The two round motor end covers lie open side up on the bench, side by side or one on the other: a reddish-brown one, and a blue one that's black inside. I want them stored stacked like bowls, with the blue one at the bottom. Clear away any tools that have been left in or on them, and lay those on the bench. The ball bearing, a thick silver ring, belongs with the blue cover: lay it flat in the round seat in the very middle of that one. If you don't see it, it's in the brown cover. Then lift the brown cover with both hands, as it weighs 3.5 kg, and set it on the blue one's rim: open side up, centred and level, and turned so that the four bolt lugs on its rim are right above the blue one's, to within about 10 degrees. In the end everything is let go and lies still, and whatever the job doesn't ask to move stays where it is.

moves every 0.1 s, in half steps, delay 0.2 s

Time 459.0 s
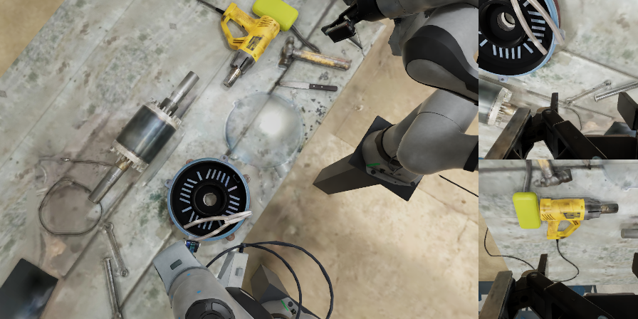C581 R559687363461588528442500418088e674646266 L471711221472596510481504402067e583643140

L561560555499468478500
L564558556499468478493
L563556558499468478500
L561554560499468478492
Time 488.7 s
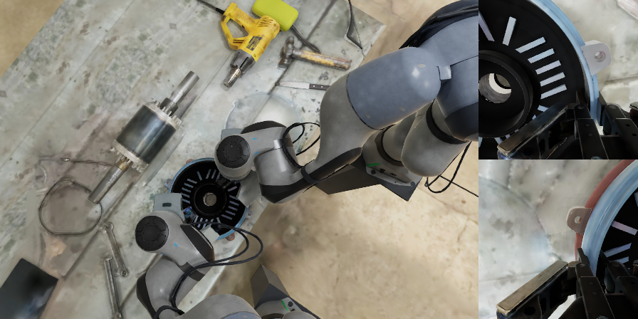C581 R502762280501600499431500428014e594626303 L462761240500600500431500428014e526621176

R499436498 L504438502
R499430498 L504432502
R497420500 L504422502
R496410501 L502412503
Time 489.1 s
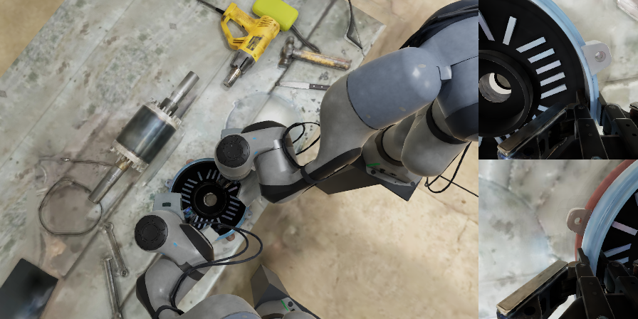C581 R503762280501600499431500428014e594626303 L462761239501600499431500428014e527621176

R492404503 L501406504
R489400508 L499402508505504504490
R486406512503502505490 L496408512505506504490
R483414514503502505490 L495416513505506504490
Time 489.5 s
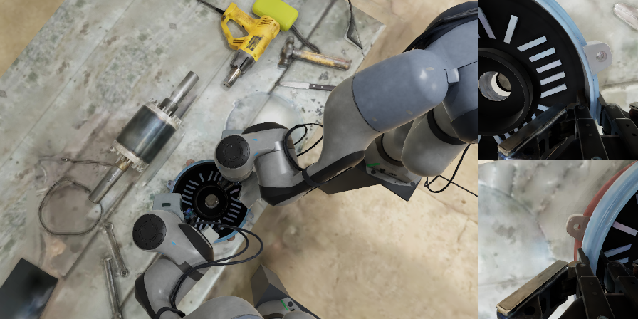C581 R504760278503600498431500427013e596625302 L463758238502600497432500427013e529620175

R483420514503502505490 L495424513505506504490
R485426513503502505490 L495430513507506503490
R485428513 L496434512507506503490
R486428515 L496434512507506503490
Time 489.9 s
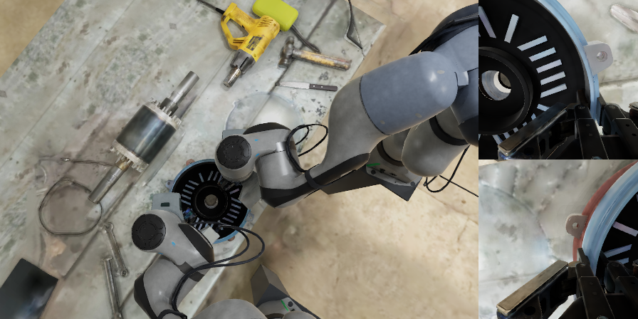C581 R504757278502600498431500427013e598624300 L463756238502600497432499427013e531620174

R485428513 L496434512507506503490
R485428513 L496434512507506503490
R485428513 L495434513507506503490
R485430513 L495434513505508504490
R485432513 L496436512505508504490
R485436513 L496440512505508504490
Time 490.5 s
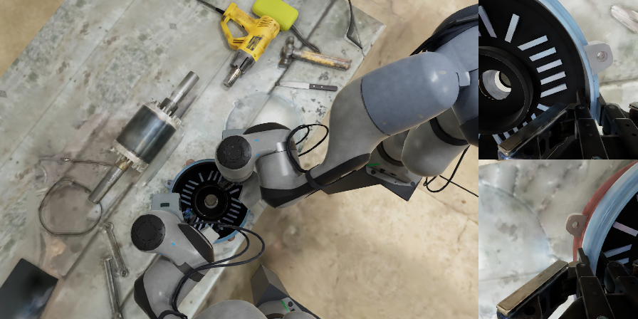C581 R504757278502600499431501427013e598624300 L463755238502600497432499426013e532620174

R485440513 L495444511505508504490
R484444511 L497448510504508502490
R484448511 L497450510504508502490
R484452511 L496452508504508502490
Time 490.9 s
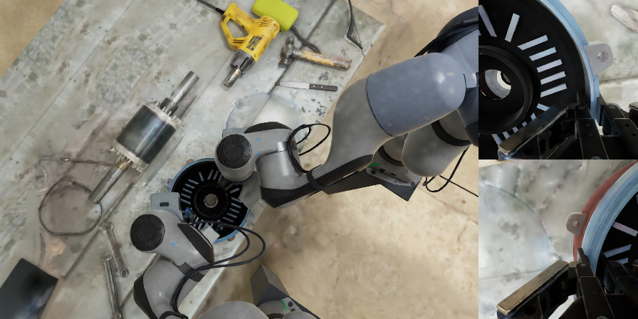C581 R504755279502600499431501427013e600623299 L463753239502600498432499426013e533620174

R482456510 L497454507504508502490
R482456510 L496454505504508502490
R482456510 L496454505504508502490
R482456510 L496454505504508502490
R482456510 L496454505504508502490
R482456510 L497454507504508502490
R482460510 L498458504502508503490
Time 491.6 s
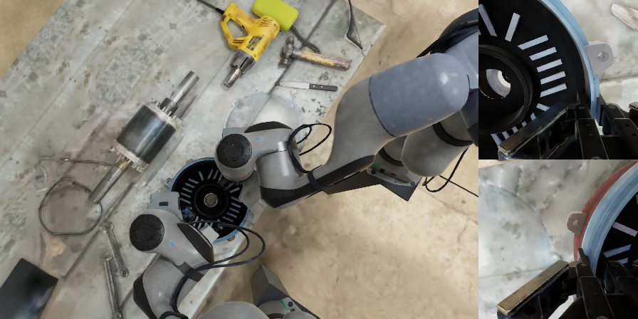C581 R504754279502600499431501428013e601623299 L463753239502600498432500426013e533620173

R485470510 L501468504502506503490
R489482508 L504480502501506502490
R492494503 L506492498500506500490
R493500500 L507496495498506501490
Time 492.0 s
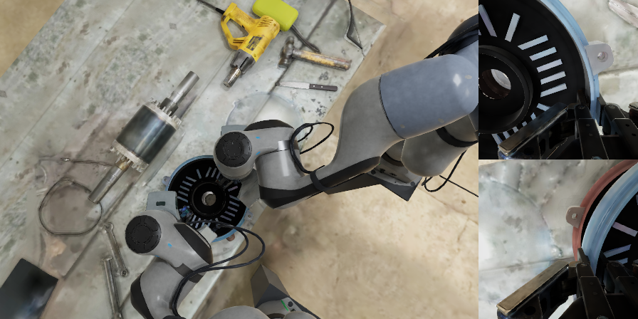C581 R503749280501600500431501428013e603622298 L462748240501600500432500427013e536620172

R493502500 L507498495497506500490
R491502501 L507498495498506501490
R491502501 L507498495498506501490
R491502501 L507498495498506501490
R491502501 L507498495498506501490
R491502501 L507498495498506501490
R491502501 L507498495498506501490
R491502501 L507498495498506501490
R491502501 L507498495
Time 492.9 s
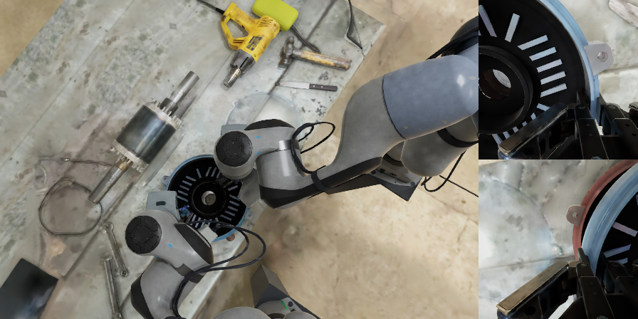C581 R503748280501600500431501428013e604622297 L462747240500600500432501427013e536620172

R500502517498498501490 L519498509498502501490
R508502536498496501490 L532498521497500500490
R521500558498492501490 L550498540497496500490
R531500576500490503490 L564498556497490500490
R538498588501490504490 L572498567500486500490
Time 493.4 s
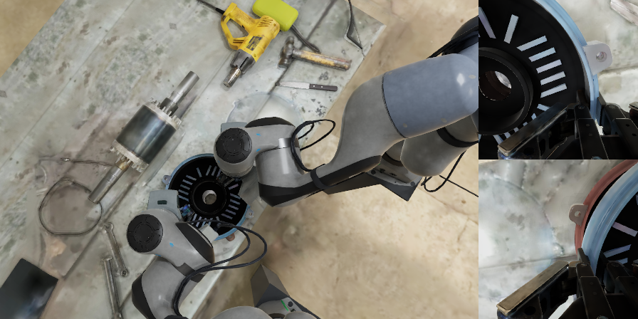C581 R504749282502600499433501426013e604622297 L463748241500600500431500427013e537620172

R540496592502490506490 L573496573500484500490
R540496592502490506490 L573496573500484500490
R539496590502490506490 L572498574499484498490
R536498590502490506490 L569500574499484498490
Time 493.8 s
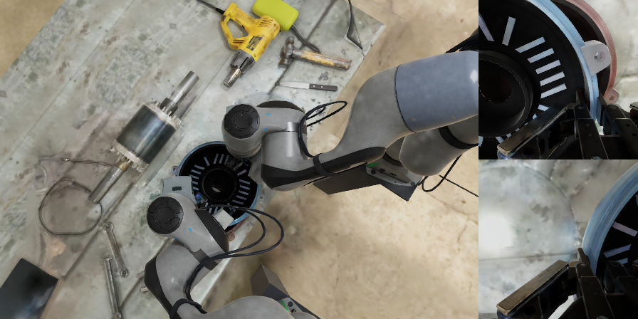C581 R510749293503600498438500421013e609621296 L472747250500600500436500424014e538620172

R536500590502490506490 L569502574499482496490
R538502588503490505490 L568504577499482496490
R539504590503490505490 L570508578498484494490
R540504592503492505490 L570508583500484493490
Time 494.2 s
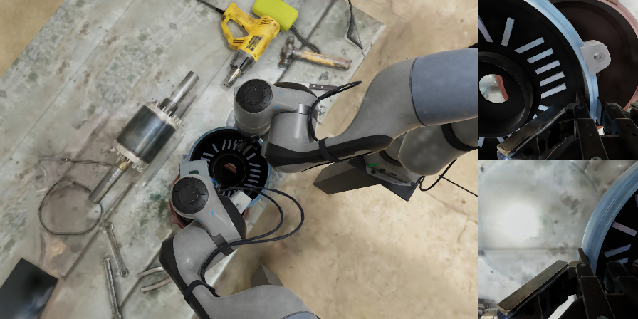C581 R515748305503600498445500417013e614620294 L482746259498600500441499419014e540621173

R541506593502492503490 L570510585498484494490
R539504594501492504490 L568508587498484494490
R539504594501492504490 L568508589498484494490
R539504594501492504490 L566508590498486494490
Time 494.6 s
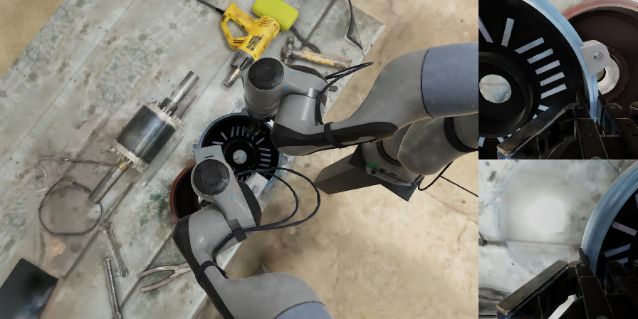C581 R521748317503600498451500413013e618620294 L492746268498600500448499415014e539621176

R538504596503492505490 L566508590498486494490
R538504596503492505490 L567510592500484493490
R539504597503490505490 L569510591500484493490
R538512596503490505490 L569518591500484493490
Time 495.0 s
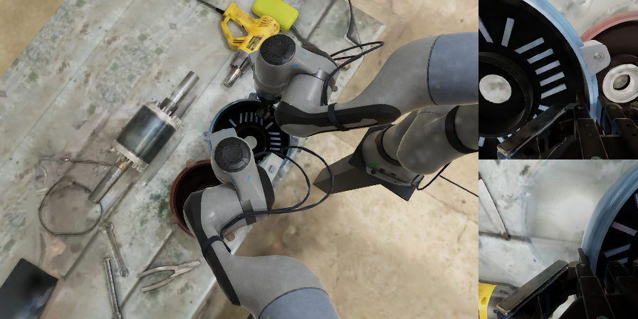C581 R527748329503600498457499410013e620620295 L501746277498600500454499411014e534621180

R537522594505490504490 L569528588500484493490
R528538575507494503490 L553544572499486491490
R519552558506496501490 L542558556500488490490
R508562539506498501490 L528568539499490488490
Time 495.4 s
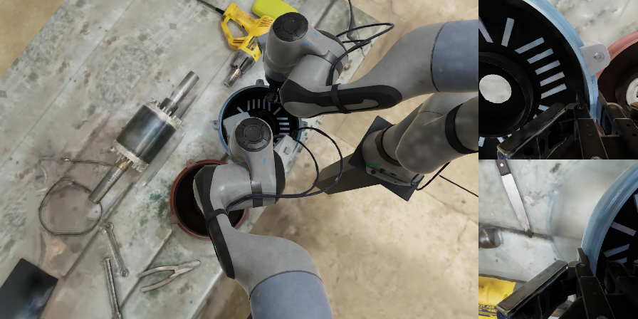C581 R533749340501600496463497407014e621620296 L509747287496600500459499409014e528622185

R497566527506498501490 L517574527500492490490
R492568523 L512574524500492490490
R491566521 L512572521501492492490
R492552520 L514558520500492493490
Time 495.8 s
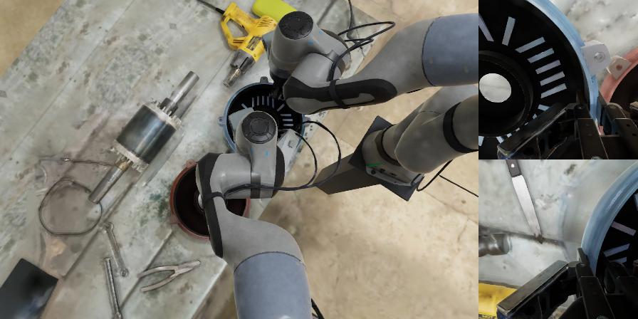C581 R535755343501600497463497407013e618620299 L512753290497600499460498408014e520625190

R497548520 L517552520500494493490
R498542518 L518548519500494493490
R499538520507500500490 L518546519503494493490
R499534520507500500490 L521542519503494493490
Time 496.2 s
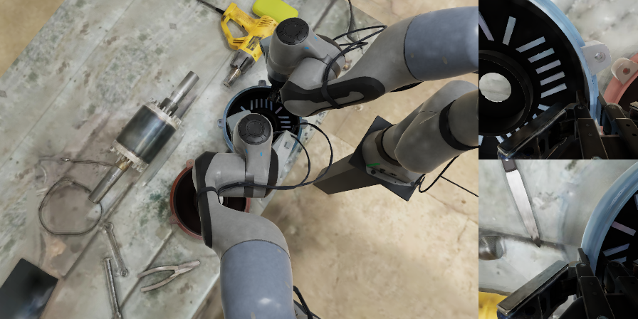C581 R534761343501600496464497407013e613620303 L511759291498600499461498408014e515627194

R501534519507500500490 L521542517503494493490
R502536516 L521542517501494494490
R502536516 L523542516501494494490
R503538515 L523544516501494494490
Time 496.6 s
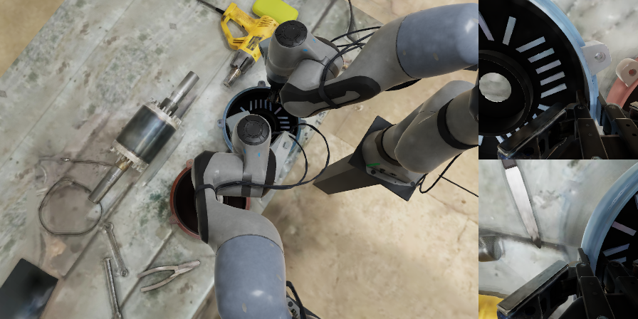C581 R534764344501600497465497406013e611621305 L511762291499600499461498408014e513628196

R505534514 L525540514503494493490
R505528514 L524534513503494493490
R505522514 L524528513503494493490
R505518514 L524524513501494494490
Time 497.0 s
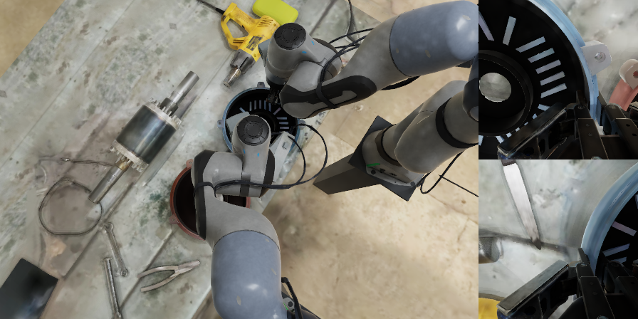C581 R534767344501600497465498406013e609621307 L511765291498600499461498408014e512629197

R503516515 L522522514501494494490
R503516515 L522522514501494494490
R503516515 L522522514501494494490
R502516513 L524522513501494494490
R502516513 L524522513501494494490
R502516513 L524522513501494494490
R502516513 L524522513501494494490
R502516513 L524522513501494494490
R504516512 L524522513501494494490
R502516513 L524522513501494494490
R505526514 L526532513503494493490
R506534515506500498490 L529544514503492493490
R507542517506500498490 L532552514504492492490
R509548516508498497490 L536560514504490492490
R509548513506500498490 L537560511504492492490
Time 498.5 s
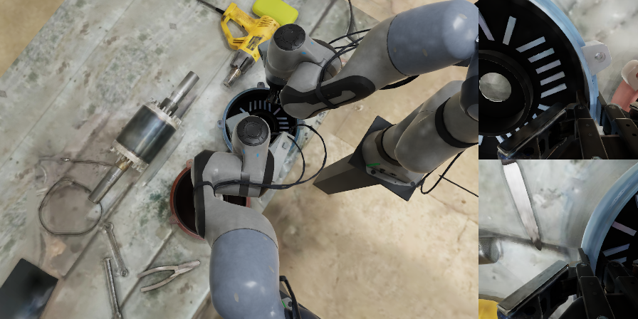C581 R534768344501600498465498406013e608622308 L511766292498600499461499408014e511630198

R510546510 L536556509504492492490
R509540509 L532548507503492493490
R507536507 L532542507503492493490
R506532508 L529540507503494493490
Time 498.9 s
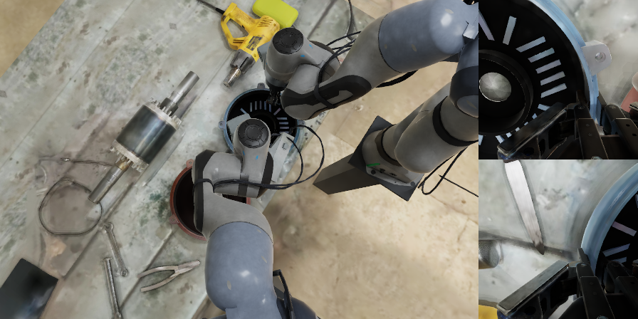C581 R534772345502600499466499406013e605622310 L512771292499600500462500407014e509632201

R506530508 L530538508503494493490
R507534507 L531542505503494493490
R509540506 L532546504503494493490
R511540505 L534546503501494492490
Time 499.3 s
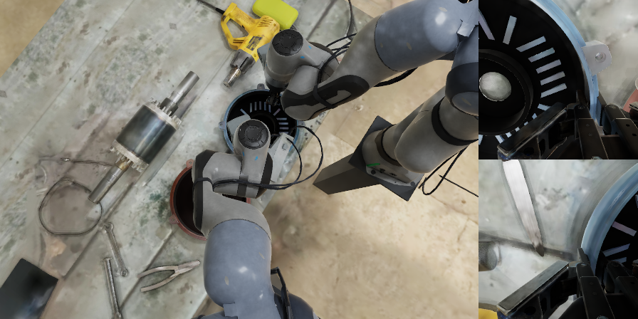C581 R534773345502600499466500406013e604623311 L512772292499600501463500407014e509632202

R512540504 L536546502501494492490
R513540501 L536546502500496490490
R513540501 L534546500500496490490
R513540501 L534546500500496490490
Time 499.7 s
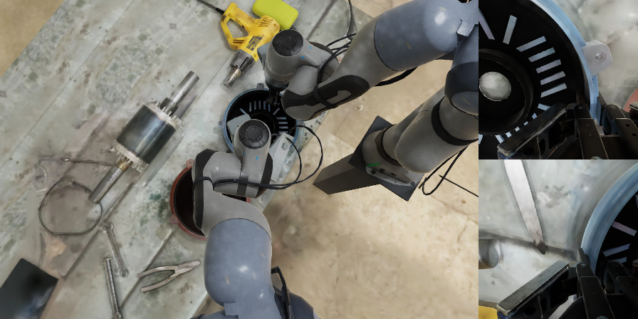C581 R534773346501600500466500406013e604623312 L511772293498600501463500407014e509632202

R513540501 L534546500500496490490
R513540501502500499518 L534546500500496490517
R513538501502500499518 L536544499500496490517
R513538501502500499534 L536544499500496490533
R523544491500498493526 L534544500500494490525
R538534474498496490516 L529520499500492490515
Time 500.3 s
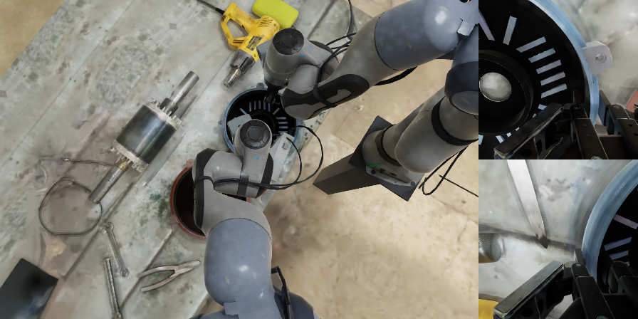C581 R531772348498600501465501406026e604623312 L512773293498600501463500407026e509632202

R546516468496496488509 L526496499500492490500
R553486458495494486500 L523458498500492490500
R557460453494494485500 L518424495500492490500
R561442455492494486500 L506400484497492492500
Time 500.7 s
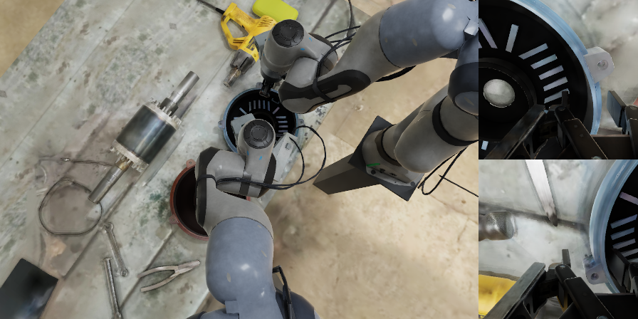C581 R528767352496600504464502407047e607622310 L514772294498600502462501408046e510632202

R564436460492494486500 L493388473497494495500
R573460475491494487500 L475410454497496495492
R581488497491494487500 L460438440497496495492
R588520517488496486500 L447476425498496494485
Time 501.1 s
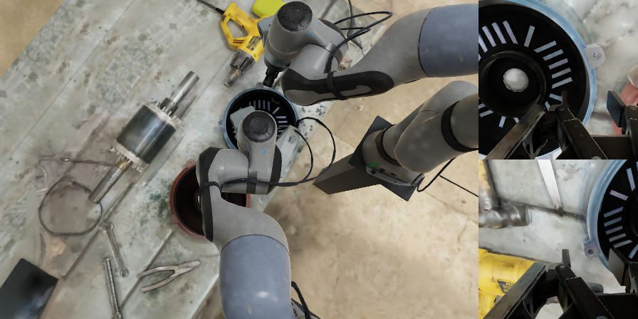C581 R530748353496600505463503407047e618620300 L514757294500600502463502407046e516627194

R590542530487496485500 L440502415498496494493
R589554536485496486500 L439518413498496494486
R584556536485496486500 L439520416499496496493
R582560537488496486500 L438518422501496494486
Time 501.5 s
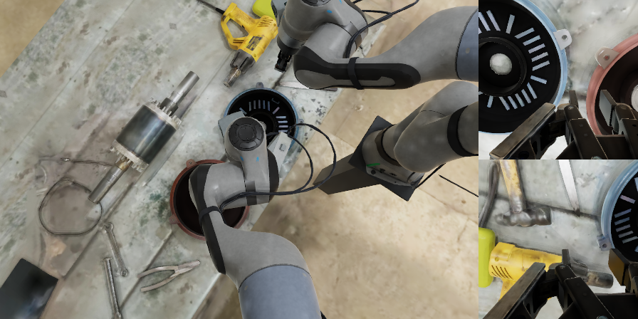C581 R538737361495600506463504407047e627620293 L506749286499600501462500407031e526623185

R580564537488496486500 L437516424502496496493
R571584521488496486500 L435518426502496496487
R559604505489494484500 L435520426502494496492
R544606486489494484500 L439532428504494495487
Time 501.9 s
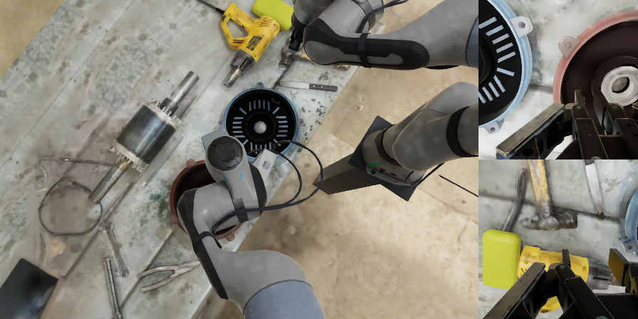C581 R546734373493600505461502408047e629620294 L496749275499600499462498408017e531621181

R532606473489492484500 L443540433504496495493
R527604469490492482500 L462538449504496495494
R524602468490492482500 L475548461504496495500
R524600468490492482500 L486554473504494495500
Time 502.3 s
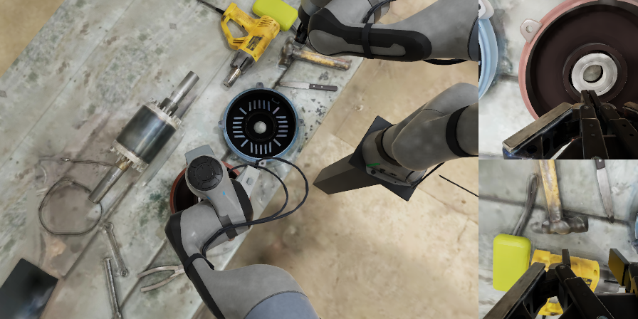C581 R550735376493600504460501408047e629620295 L486751265498600498462497408004e533621178

R524600468490492482500 L489556478504496495500
R524600468491492484500 L489558481504496495490
R524598468491492484500 L492552486503498493496
R524598468491492484500 L495552493503498493497
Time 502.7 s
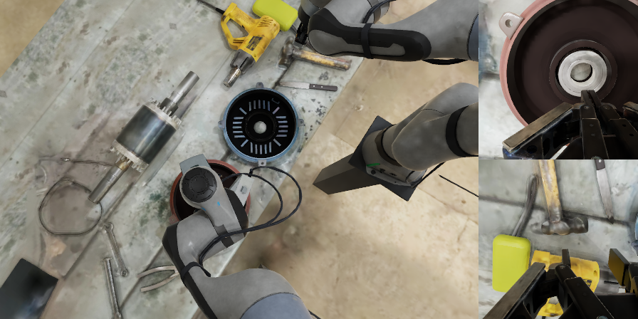C581 R550735376493600504460501408047e629620295 L483754261497600499462498407004e533621178

R524598468491492484500 L499552498501498492500
R524598468491492484500 L500556500501498492500
R524598468491492484500 L501558502501496492500
R520592473491492484500 L501558502501496492500
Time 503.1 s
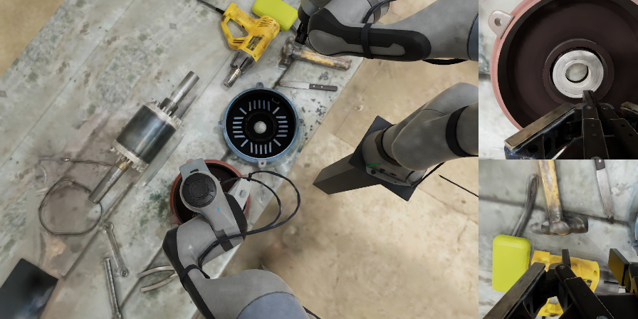C581 R550736376494600504460501408047e628620295 L482757260496600499462498408000e532621179

R514574478492494489500 L504558502501494492500
R508550487494498492500 L505552504503492490500
R507530493495500493500 L507546503503492490500
R508522494497500495500 L507540503501492492500
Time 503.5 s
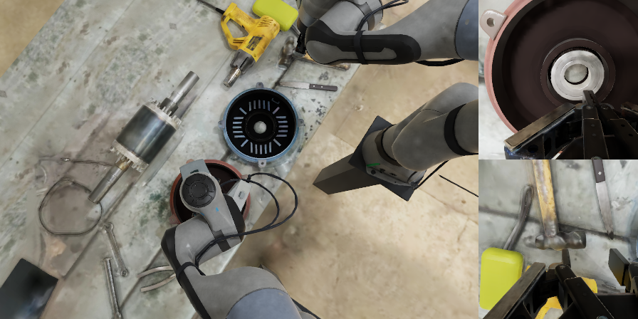C581 R552744373498600502463501407047e626620298 L481760260496600499460498408000e529621180

R508518494497500495500 L506536501501492492500
R508518494497500495500 L504534502501492492500
R508518494497500495500 L504534502501492492500
R508518494497500495500 L504534502501492492500
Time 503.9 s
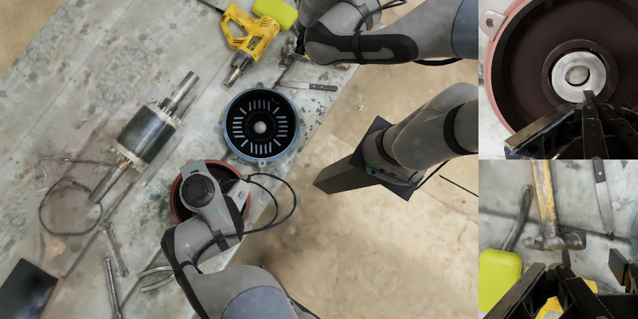C581 R552745373498600502463501407047e625620299 L481761260497600499460498408000e527621181

R508518494497500495500 L504534502501492492500
R507518493497500495500 L506534501501492492500
R507516493497500495500 L506534501501492492500
R504512495 L507532503503492493500
R502506496 L507530503503494493500
R502504496 L507528503501494494500
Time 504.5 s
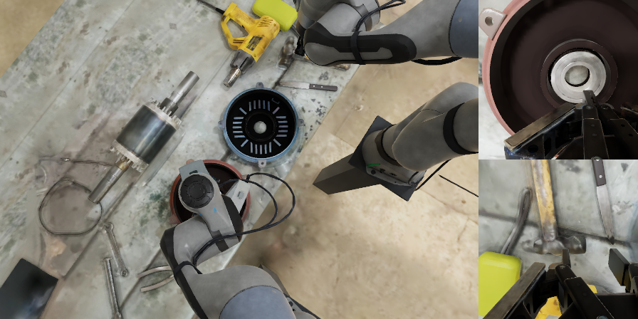C581 R552747373499600501464500407047e624620300 L481762260497600499461498408000e527621181

L508526501501494494500
L508526501501494494500
L508526501501496494500
L508526501501496494500
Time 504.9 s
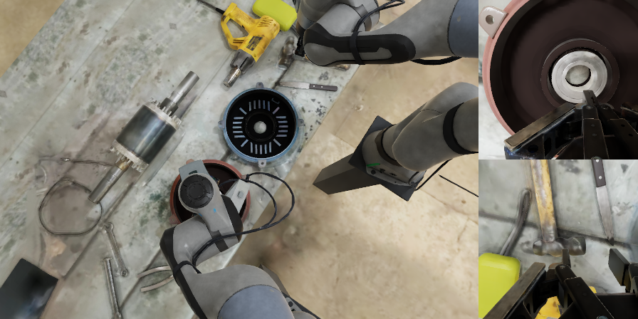C581 R552747372500600501464500407047e624620300 L481762260497600500462499408000e526621181

L508526501501496494500
L508526501501496494500
L508526501501496494500
L507524500501496494500
L506518501501496494500
L503510500
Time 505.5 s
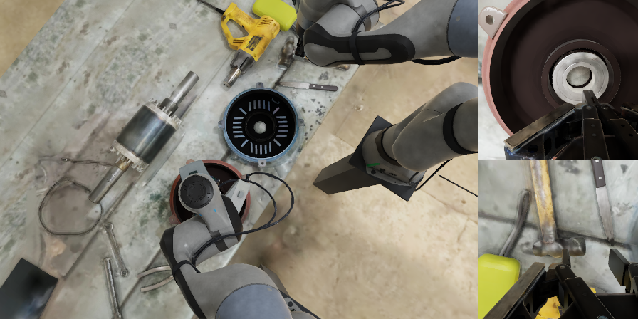C581 R552748372500600500464500407047e624620300 L482763260498600500462499407000e525622182

hold
hold
L501496502
L501496502
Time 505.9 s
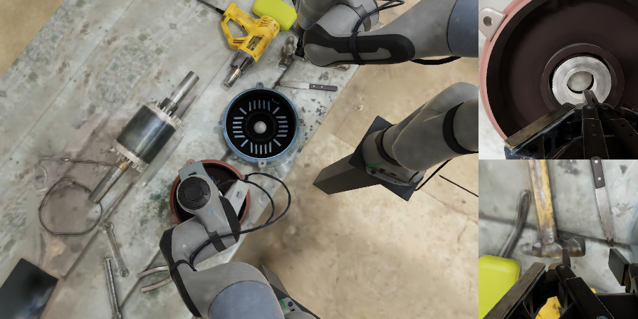C581 R553748372500600500464500407047e624620300 L482766260500600500463500407000e522622183

L501496502
L500496503
L498496501
L498496501
L498496501
L498496501
L500510503
L501522502
L501538502
L504550502
L506544501
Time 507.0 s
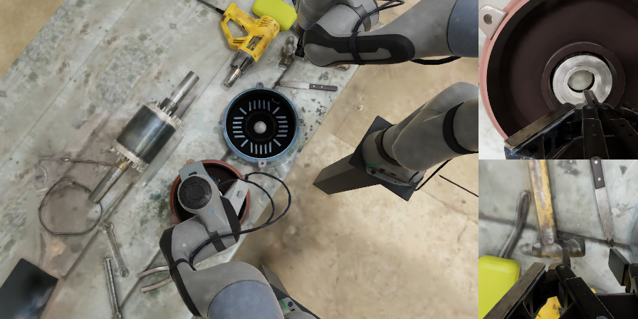C581 R553748372500600500464500407047e624620300 L482766260499600500464500407000e521622183

L504544499
L500538497
L498528497
L499526498
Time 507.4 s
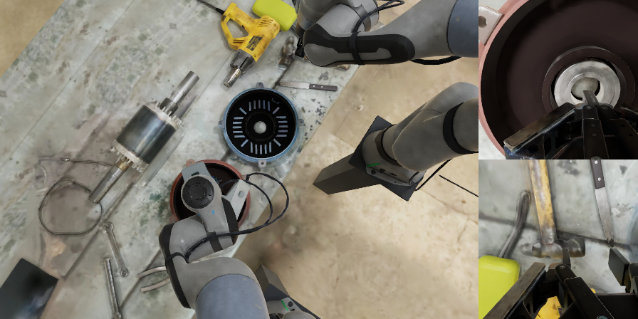C581 R553748372500600500464500407047e624620300 L483772260499600500464500407000e515624185

L499524498
L498524501
L500526500
L501528502
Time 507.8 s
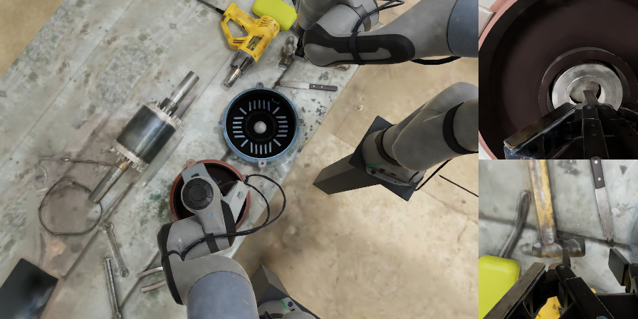C581 R553748372500600500464500407047e624620300 L482775260500600500464500407000e511625186

L502526503
L503520505
L503514505
L502508506
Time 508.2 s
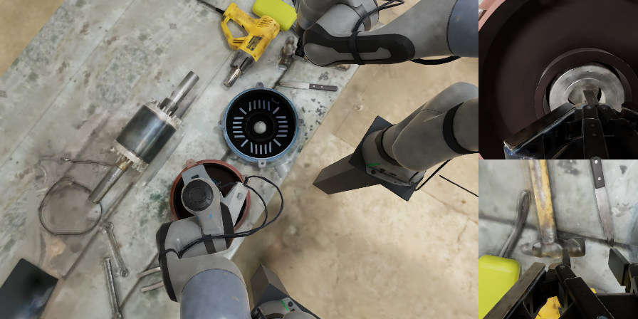C581 R553748372500600500464500407047e624620300 L482778260500600501464500407000e509626187

L501506504
L500506503
L501506502
L501506502
L501506502
L501506502
L501506502
L501506502
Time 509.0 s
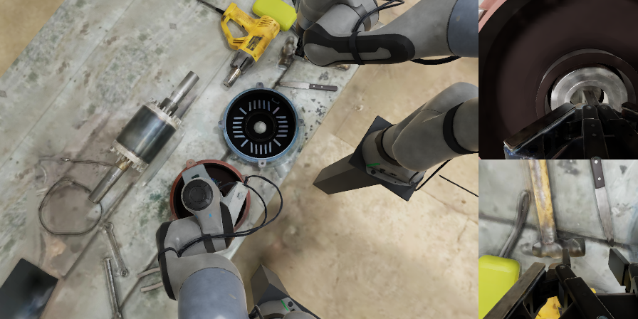C581 R553748372500600500464500407047e624620300 L482778260500600501464501407000e508627188

L501504504
hold
hold
hold
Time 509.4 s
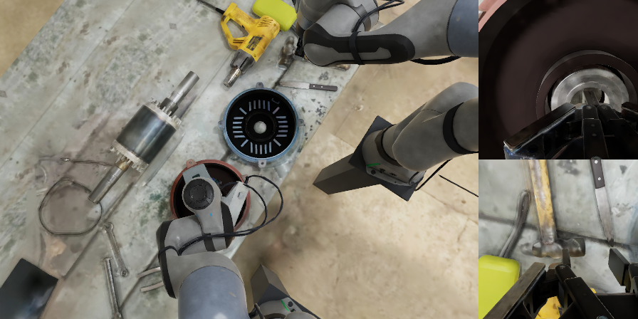C581 R553748372500600500464500407047e624620300 L482779260500600500464500407000e507627188

hold
hold
hold
L499500498498500501514
L499498498498500501508
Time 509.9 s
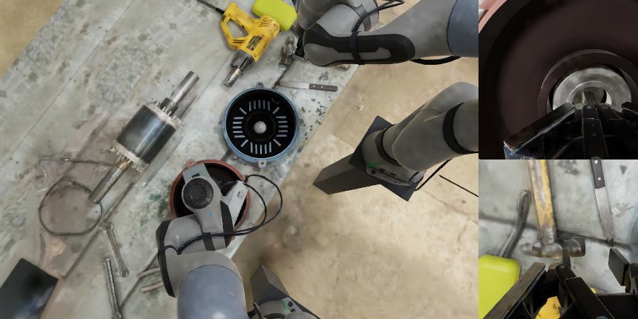C581 R553748372500600500464500407047e624620300 L482779260500600500464500407000e507627188

L500498497500500500520
L500498497500500500511
L500498497500500500540
L500498497500500500540
